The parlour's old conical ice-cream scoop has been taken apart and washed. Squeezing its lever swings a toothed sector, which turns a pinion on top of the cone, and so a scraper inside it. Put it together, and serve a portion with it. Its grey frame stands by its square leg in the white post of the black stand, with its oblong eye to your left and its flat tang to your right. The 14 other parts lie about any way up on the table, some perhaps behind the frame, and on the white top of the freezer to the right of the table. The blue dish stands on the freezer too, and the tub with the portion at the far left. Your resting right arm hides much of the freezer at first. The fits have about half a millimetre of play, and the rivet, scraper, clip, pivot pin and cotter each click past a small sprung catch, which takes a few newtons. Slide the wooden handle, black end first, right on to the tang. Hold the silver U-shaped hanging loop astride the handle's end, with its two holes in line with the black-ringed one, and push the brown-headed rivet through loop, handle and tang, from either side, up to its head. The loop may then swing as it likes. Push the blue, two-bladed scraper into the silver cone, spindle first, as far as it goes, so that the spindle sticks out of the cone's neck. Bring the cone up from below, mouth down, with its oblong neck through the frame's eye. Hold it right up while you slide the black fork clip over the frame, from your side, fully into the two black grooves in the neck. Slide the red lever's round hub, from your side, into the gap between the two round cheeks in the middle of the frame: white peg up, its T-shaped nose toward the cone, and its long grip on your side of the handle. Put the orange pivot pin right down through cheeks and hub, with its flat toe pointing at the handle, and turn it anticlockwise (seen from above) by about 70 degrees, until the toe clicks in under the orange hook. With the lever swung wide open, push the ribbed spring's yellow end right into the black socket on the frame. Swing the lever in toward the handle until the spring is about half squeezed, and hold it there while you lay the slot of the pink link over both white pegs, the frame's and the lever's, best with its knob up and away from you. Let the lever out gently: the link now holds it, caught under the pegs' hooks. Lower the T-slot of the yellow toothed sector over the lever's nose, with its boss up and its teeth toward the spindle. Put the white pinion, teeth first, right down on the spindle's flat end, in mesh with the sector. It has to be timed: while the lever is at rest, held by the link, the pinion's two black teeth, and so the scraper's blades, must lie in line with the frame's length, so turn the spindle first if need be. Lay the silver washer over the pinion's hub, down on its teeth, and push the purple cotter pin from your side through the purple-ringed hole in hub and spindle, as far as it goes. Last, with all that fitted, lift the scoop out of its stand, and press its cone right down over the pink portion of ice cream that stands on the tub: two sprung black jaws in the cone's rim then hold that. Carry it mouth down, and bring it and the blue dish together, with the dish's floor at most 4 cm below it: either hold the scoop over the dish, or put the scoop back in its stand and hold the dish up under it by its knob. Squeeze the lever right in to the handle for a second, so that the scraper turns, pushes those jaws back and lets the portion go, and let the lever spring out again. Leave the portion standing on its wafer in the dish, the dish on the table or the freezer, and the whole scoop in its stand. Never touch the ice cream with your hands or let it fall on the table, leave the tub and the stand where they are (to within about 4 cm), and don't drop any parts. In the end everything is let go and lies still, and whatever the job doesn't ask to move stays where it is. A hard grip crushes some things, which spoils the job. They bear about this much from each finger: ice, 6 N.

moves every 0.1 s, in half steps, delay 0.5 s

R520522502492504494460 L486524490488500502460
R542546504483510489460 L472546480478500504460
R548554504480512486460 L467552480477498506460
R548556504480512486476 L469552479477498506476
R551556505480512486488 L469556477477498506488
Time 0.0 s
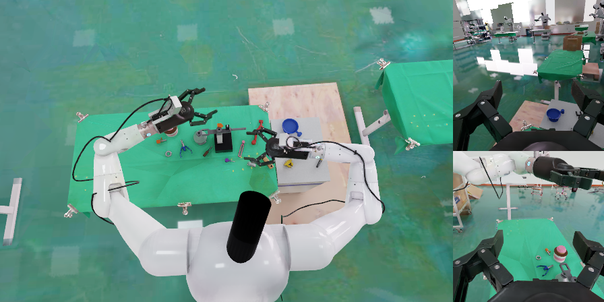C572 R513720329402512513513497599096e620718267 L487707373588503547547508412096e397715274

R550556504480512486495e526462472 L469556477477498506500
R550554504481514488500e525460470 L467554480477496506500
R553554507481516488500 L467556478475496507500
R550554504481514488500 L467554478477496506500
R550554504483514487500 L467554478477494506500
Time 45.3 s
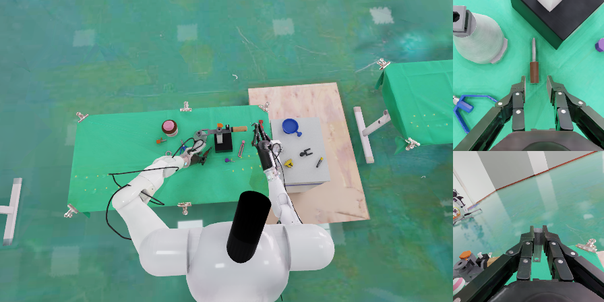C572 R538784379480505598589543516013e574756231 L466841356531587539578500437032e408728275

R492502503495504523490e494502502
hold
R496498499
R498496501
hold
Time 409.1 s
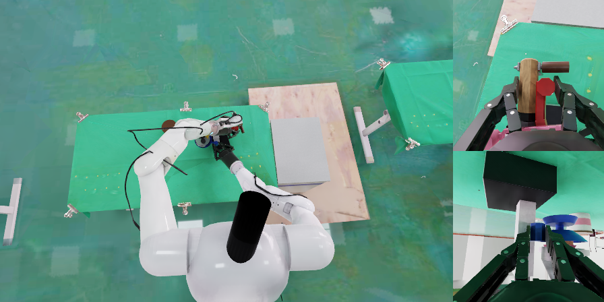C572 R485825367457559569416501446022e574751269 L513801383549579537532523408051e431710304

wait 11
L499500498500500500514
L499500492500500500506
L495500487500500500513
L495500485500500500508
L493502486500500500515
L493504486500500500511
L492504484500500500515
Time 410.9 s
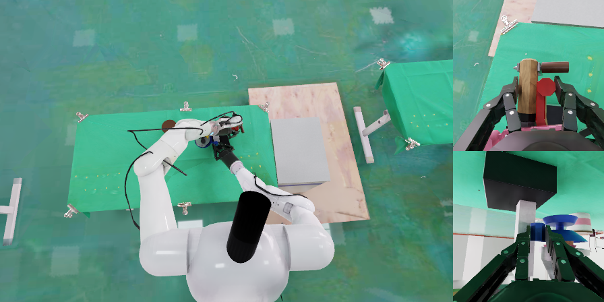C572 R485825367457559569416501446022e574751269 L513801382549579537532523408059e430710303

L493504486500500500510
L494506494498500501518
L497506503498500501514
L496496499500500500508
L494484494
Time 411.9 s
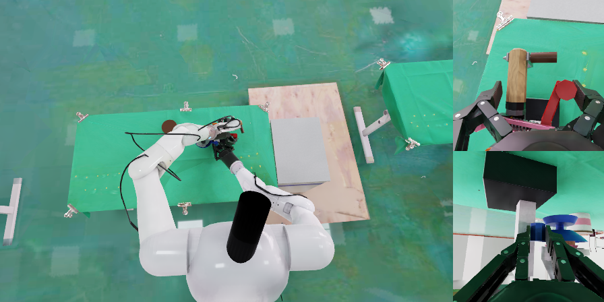C572 R485825367457559569416501446022e574751269 L511801378549579537532523408096e425710301

L485498486
L482492485
L484484484
L483474483
L479468482
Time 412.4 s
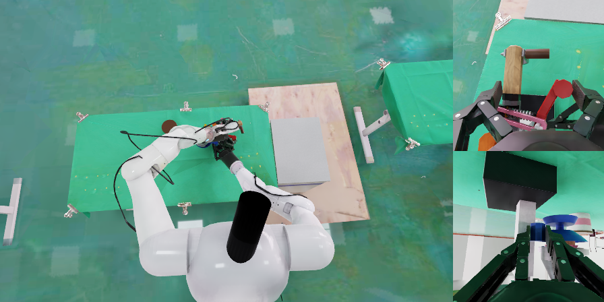C572 R485825367457559569416501446022e574751269 L509798374550578537532523408096e420708299

L485478488
L496492495
L502500495
L502500495
L502500495
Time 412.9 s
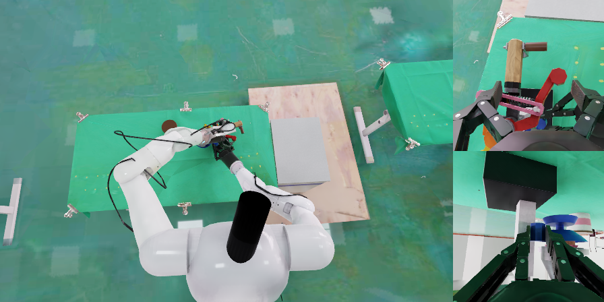C572 R485825367457559569416501446022e574751269 L504794371549579538532524408096e415706297

L502500495
L503500497
hold
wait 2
R500510500
R500522500
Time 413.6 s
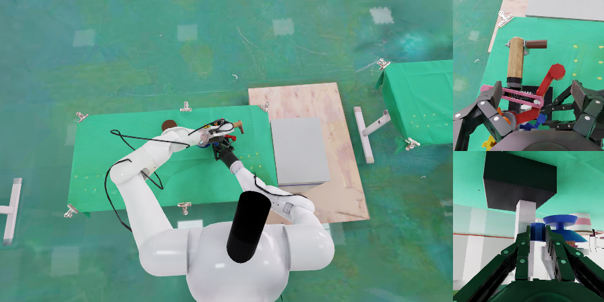C572 R485825367457559569416501446022e574751269 L503793370549579538532524408096e413705297

R500528500
R497526499
R492520488501496502490
R488516477499492503490
R487516471498492501490e511498500
R493518473498492501490
R495512485500494500490
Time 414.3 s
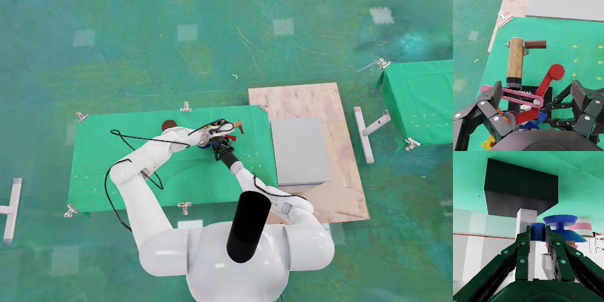C572 R485830367457559569416502446022e573752267 L503793370549579538532524408096e413705297

R498510488500496500490
R494514483500496500490
R494514483498496501490
R499514492
R499514498
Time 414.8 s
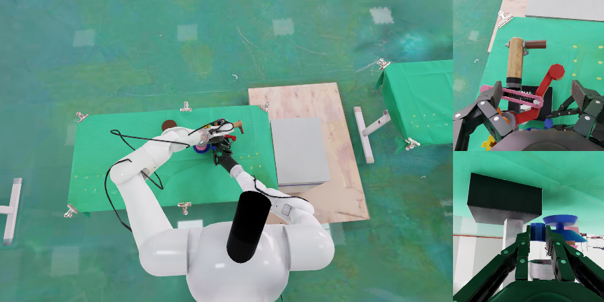C572 R482833362452558565419500441022e573752266 L503793370549579538532524408096e413705297

R500516500
R499516498
R502520495
R506518492
R509518490
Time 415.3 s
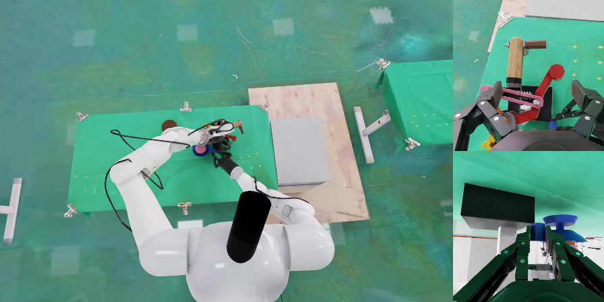C572 R481836359450559564421499439022e573753265 L503793370549579537532524408096e413705297

R509516490
R509516490
R509518490
R509518490
R509516490
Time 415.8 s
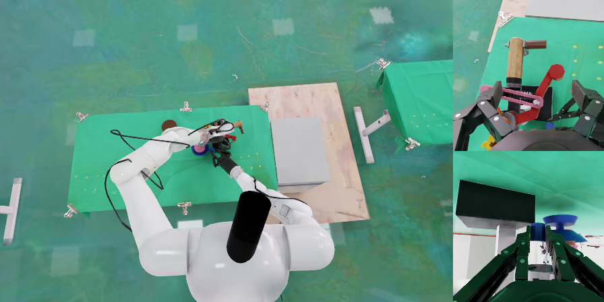C572 R480836360449557564421499439022e571753264 L503793370549579537532524408096e413705297

R509516490
R509516490
R509516490
R509516490
R509516490
R509516490
R507522491
R508528493499502498490
R510530492
R512532487
R516536486495502498490
R518534485494502496490
R520534484494502496490
R526530489496504495490
R526530489496504495490
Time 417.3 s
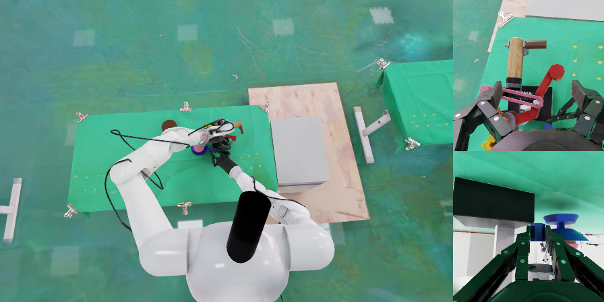C572 R479836361449555565421500438022e569754262 L503793370549579537532524408096e413705297

R524530489496502495490
R524530489496502495490
R526530489496502495490
R526530489496504495490
R526530489496504495490
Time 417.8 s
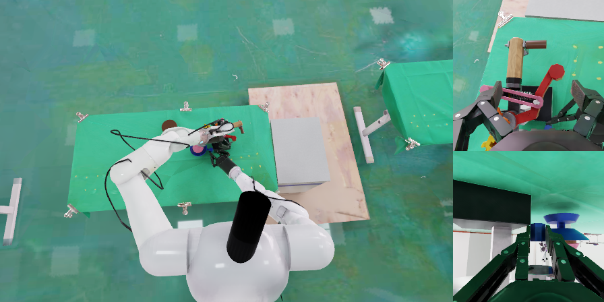C572 R478837361448555565421499438022e568755262 L503793370549579537532524408096e413705297

R526530489496504495490e506498500
R524530489496502495490e508498504
R526530489497500492490
R526530489495502493490
R526530489494502496490
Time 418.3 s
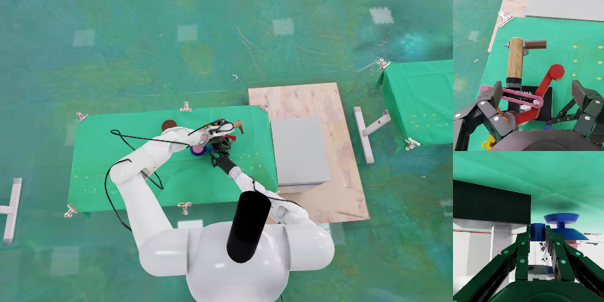C572 R478837361448555565422499438022e568755261 L503793370549579537532524408096e413705297

R526530489494502496490
R526530489496502495490
R526530489496504495490e498504488
R526530489496504495516
R526530489494504496516
